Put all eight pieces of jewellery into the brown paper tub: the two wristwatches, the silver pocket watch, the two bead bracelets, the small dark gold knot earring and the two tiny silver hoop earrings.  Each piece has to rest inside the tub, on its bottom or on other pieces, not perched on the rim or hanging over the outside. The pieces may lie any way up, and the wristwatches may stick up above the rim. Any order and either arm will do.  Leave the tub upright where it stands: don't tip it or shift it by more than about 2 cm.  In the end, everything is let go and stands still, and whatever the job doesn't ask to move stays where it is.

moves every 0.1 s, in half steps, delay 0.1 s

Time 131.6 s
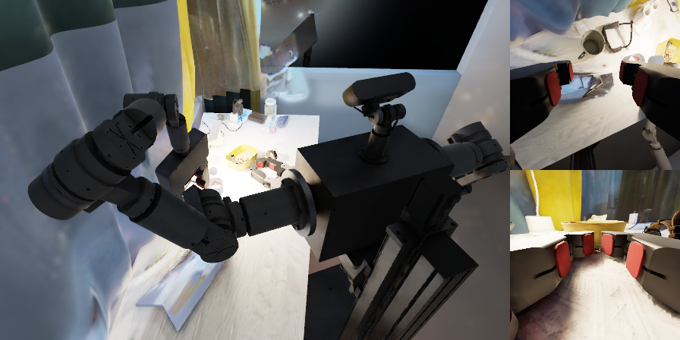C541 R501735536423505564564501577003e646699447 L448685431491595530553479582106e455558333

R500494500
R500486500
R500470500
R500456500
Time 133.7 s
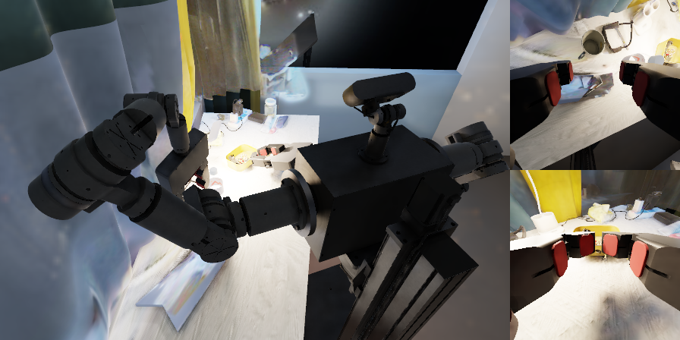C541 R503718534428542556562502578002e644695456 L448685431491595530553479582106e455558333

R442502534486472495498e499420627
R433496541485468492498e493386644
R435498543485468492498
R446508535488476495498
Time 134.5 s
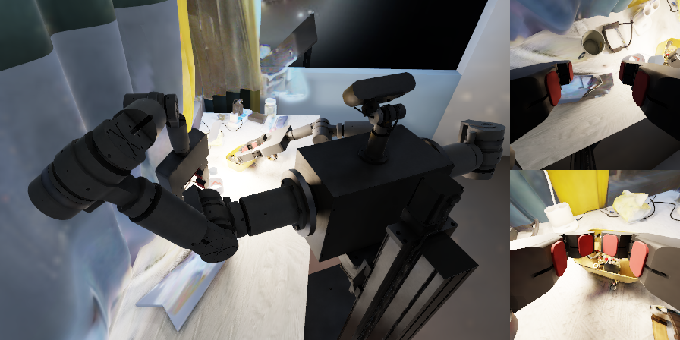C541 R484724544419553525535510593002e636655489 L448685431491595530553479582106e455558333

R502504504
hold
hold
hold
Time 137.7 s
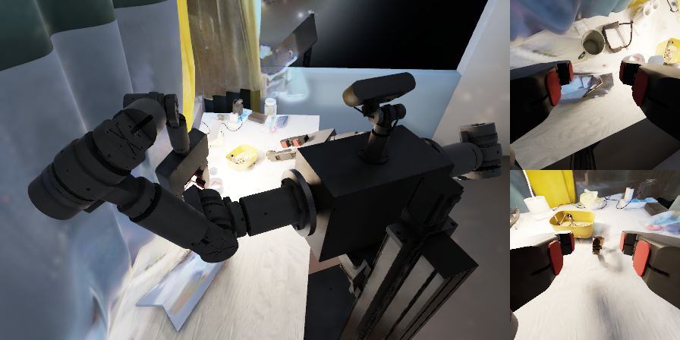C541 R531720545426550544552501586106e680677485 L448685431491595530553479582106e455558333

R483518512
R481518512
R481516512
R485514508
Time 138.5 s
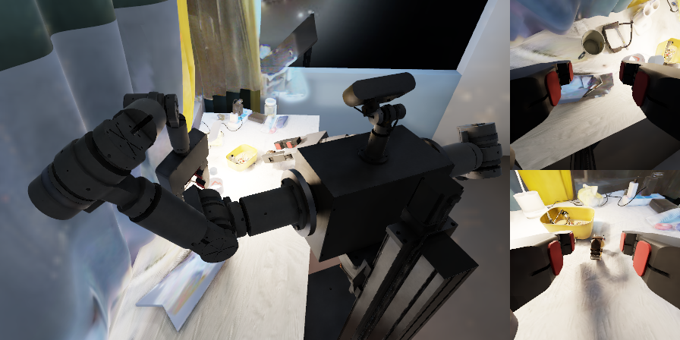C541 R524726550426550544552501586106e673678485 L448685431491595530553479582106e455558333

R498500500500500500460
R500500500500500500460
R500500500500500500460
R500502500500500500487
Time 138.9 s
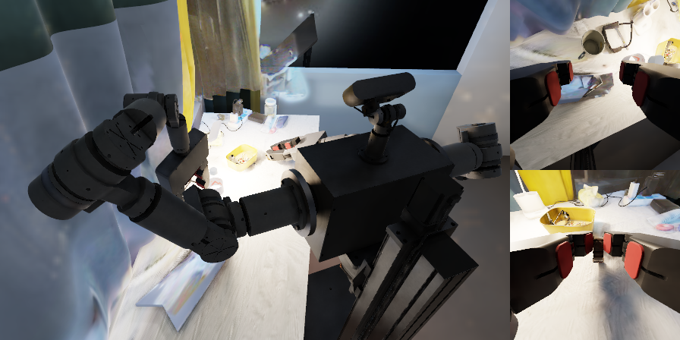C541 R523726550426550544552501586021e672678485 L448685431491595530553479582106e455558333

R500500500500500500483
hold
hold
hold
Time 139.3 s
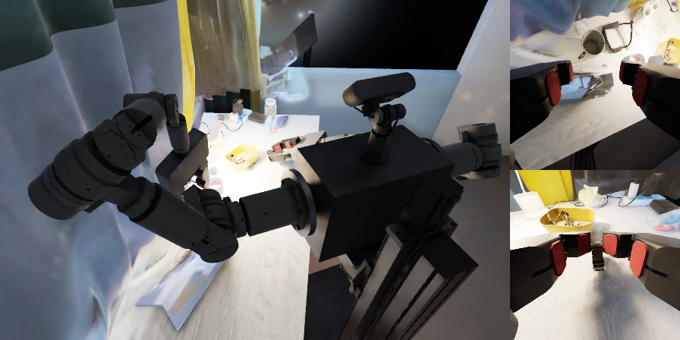C541 R523726550425550544552501586003e672678485 L448685431491595530553479582106e455558333

R500494500
R500488500
R498474500
R498460500
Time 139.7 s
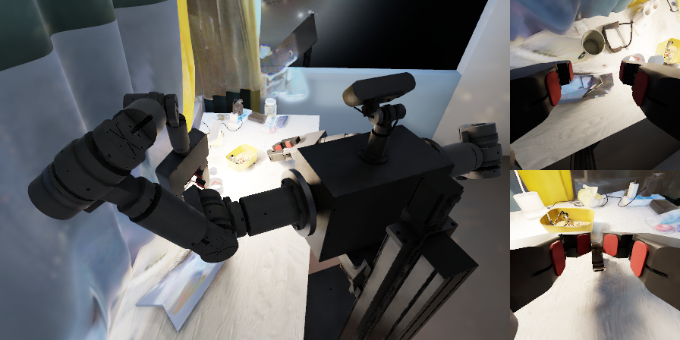C541 R523725550426550544552501586003e672677486 L448685431491595530553479582106e455558333

R484448500
R472442499
R464448496
R464460496e458498500
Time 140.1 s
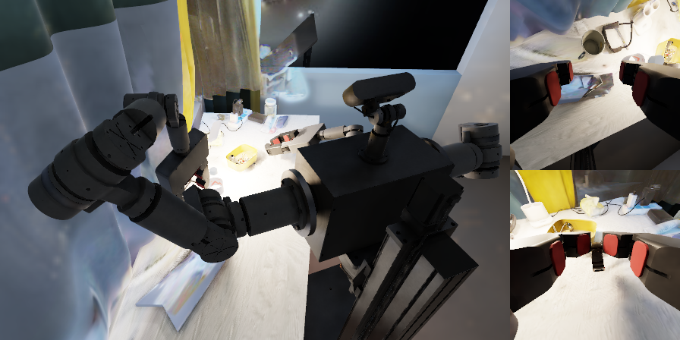C541 R519714550426550544551501586003e668672489 L448685431491595530553479582106e455558333

R478478498e473508493
R496498498
hold
hold
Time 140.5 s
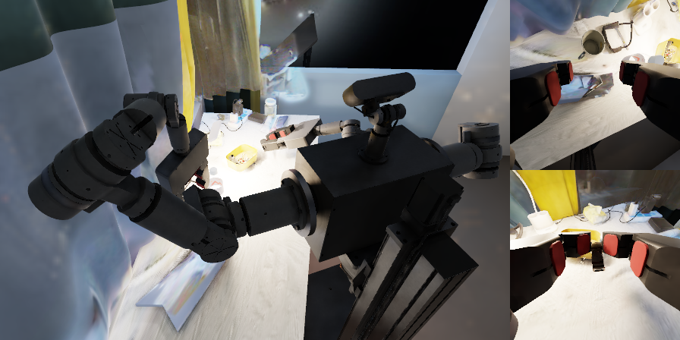C541 R515709550425549544551501586003e663672489 L448685431491595530553479582106e455558333

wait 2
R488500501
R476500503
R445504506504496498498
R422508512510492497498
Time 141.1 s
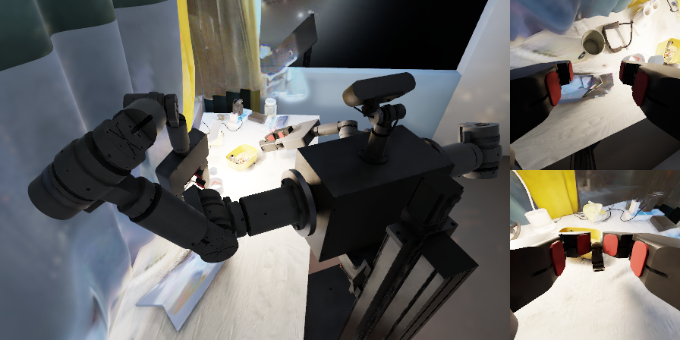C541 R510711551426550544551500586003e657671488 L448685431491595530553479582106e455558333

R402516512519486494498e414496481
R394522513523484490498e404488476
R415536505519486492498
R443542504515490496498
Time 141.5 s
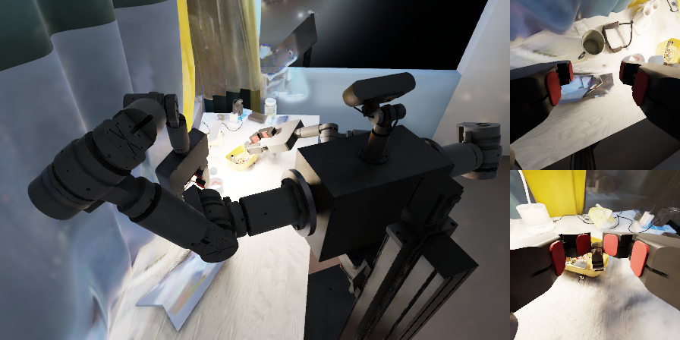C541 R493715554424548544543487589003e644669486 L448685431491595530553479582106e455558333

R472538499506494499498
R492534497
R498518500
hold
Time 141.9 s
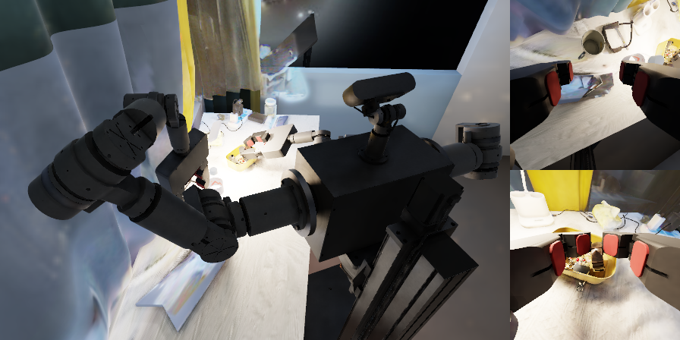C541 R488723554423547544540482590003e638669483 L448685431491595530553479582106e455558333

hold
hold
hold
R500502500498504496498
R500504500499506494498
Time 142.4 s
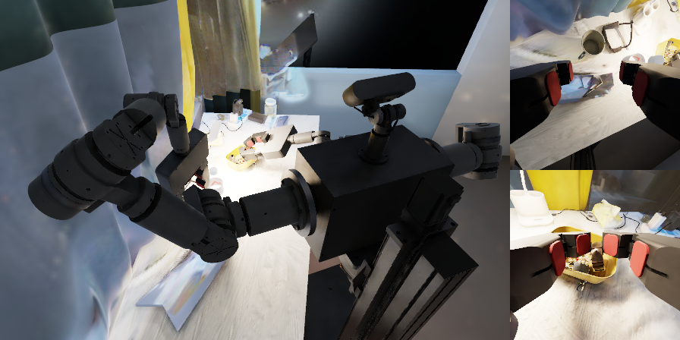C541 R488723554424548544540482590003e637669482 L448685431491595530553479582106e455558333

R498504498497508492498
R500504500495510487498
R500504500495512487498
R500506498495512489498
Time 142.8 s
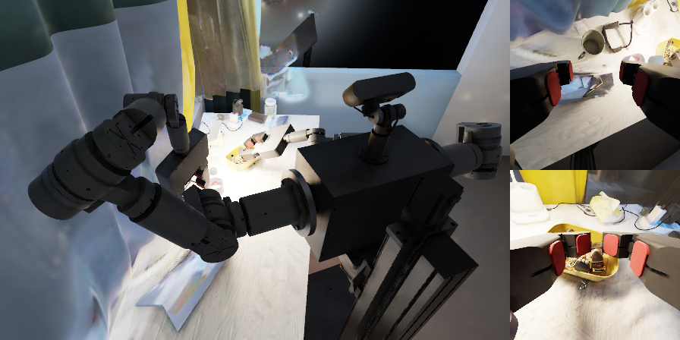C541 R488724554431554547545481588003e630665481 L448685431491595530553479582106e455558333

R498508498495510489498
R498510498495510489498
R496508496499504494498
R500510498
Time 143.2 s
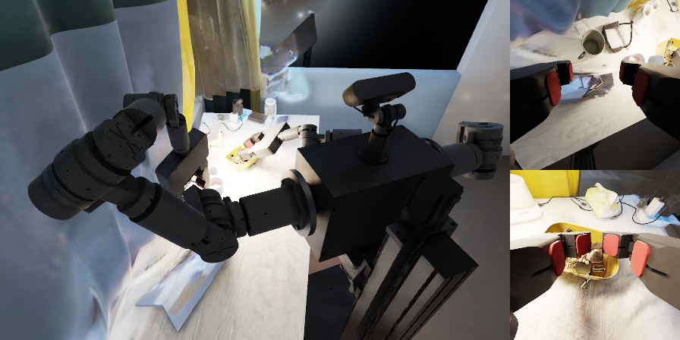C541 R487725554438560550549479585002e622659477 L448685431491595530553479582106e455558333

R500506500
Re501492506
Re501492506
hold
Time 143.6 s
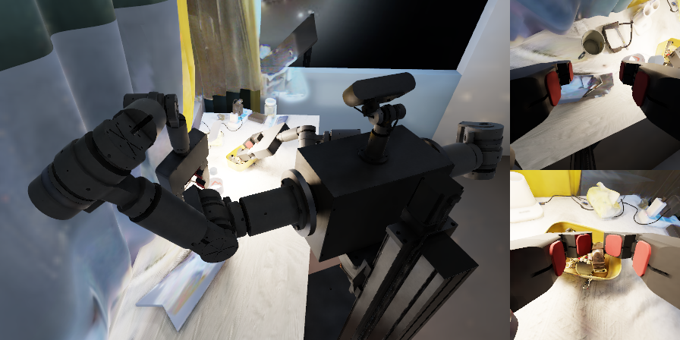C541 R487726554438560550549479585002e621658477 L448685431491595530553479582106e455558333

hold
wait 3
R500498500
R500496500
R494498495
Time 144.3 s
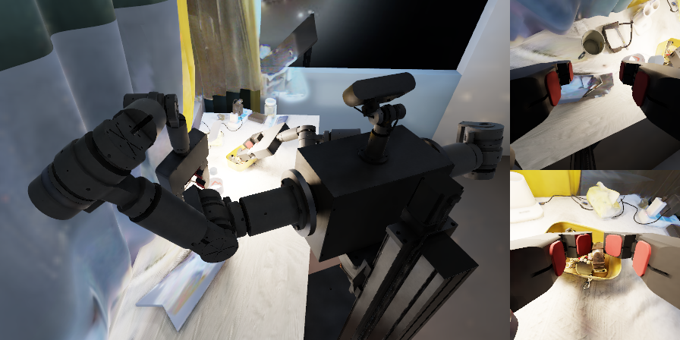C541 R487725554438560550549479585002e621658477 L448685431491595530553479582106e455558333

R489500493
R487500493
R489500493
R492500495
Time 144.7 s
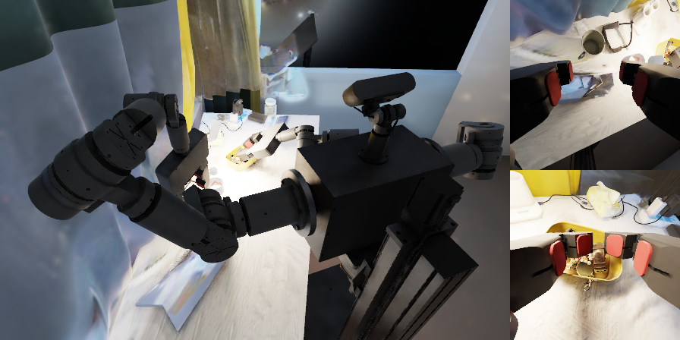C541 R486726554439561551549479584002e619657476 L448685431491595530553479582106e455558333

hold
hold
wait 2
R498498498
R497496494500500502498
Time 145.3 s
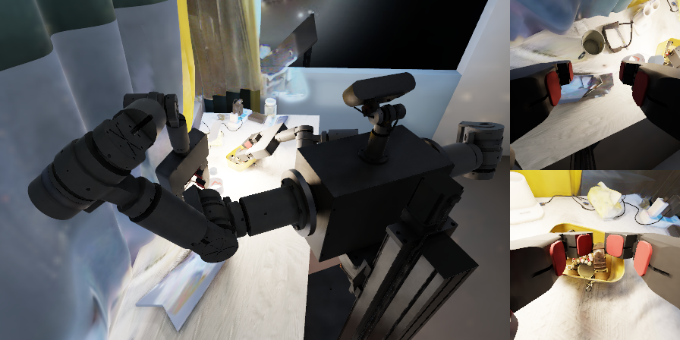C541 R485726553439561551549479585002e618657475 L448685431491595530553479582106e455558333

R493496489500500504498
R493498489499498506498
R495500491
R497500494500498504498
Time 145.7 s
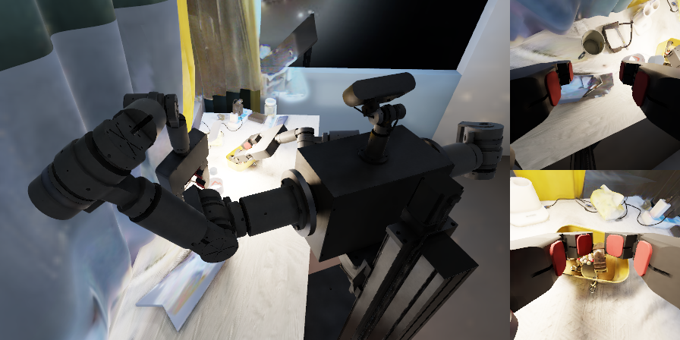C541 R484725551437559550549481585002e619658476 L448685431491595530553479582106e455558333

R496498496
hold
hold
hold
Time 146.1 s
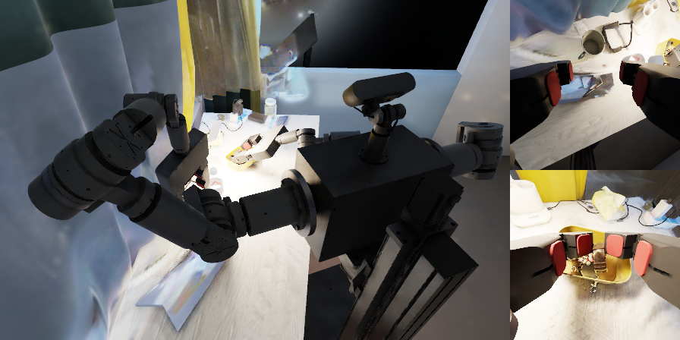C541 R483725550435558549549482585002e621659476 L448685431491595530553479582106e455558333

R503500506500502500498
R509502511500504498498
R513500511
R515500512500504498498
R515502506
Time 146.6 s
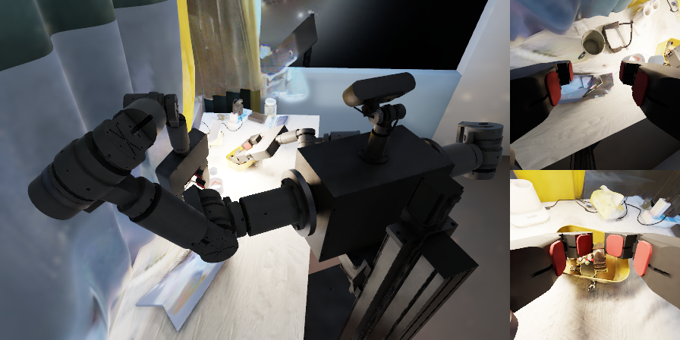C541 R484726551437559550550482585002e621659476 L448685431491595530553479582106e455558333

R513500495
R508500497
hold
R496500500
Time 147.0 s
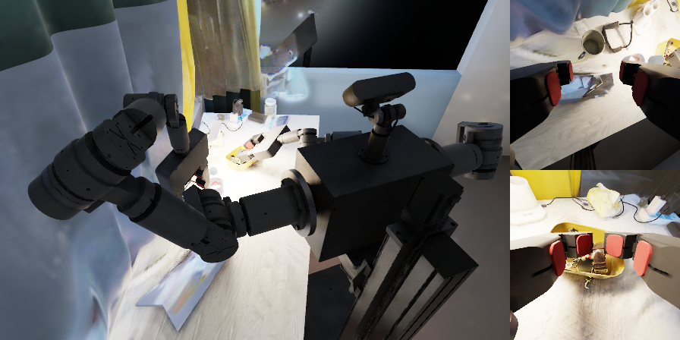C541 R487725552438559551551481584002e622660477 L448685431491595530553479582106e455558333

R492500499
R490500497
R488500495
R486500495
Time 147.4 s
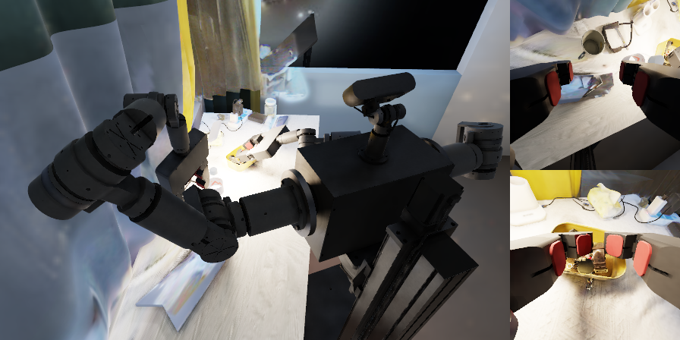C541 R485726552438559551551482584002e620659476 L448685431491595530553479582106e455558333

R486500495
R486500495
R488500495
R494500497
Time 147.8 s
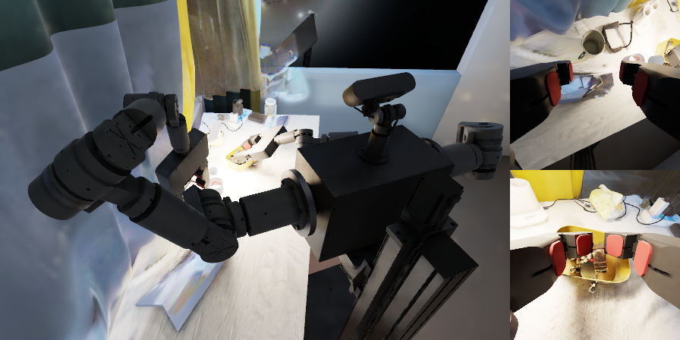C541 R483726551438559551551481584002e618659474 L448685431491595530553479582106e455558333

hold
hold
hold
R500490500
R500480500
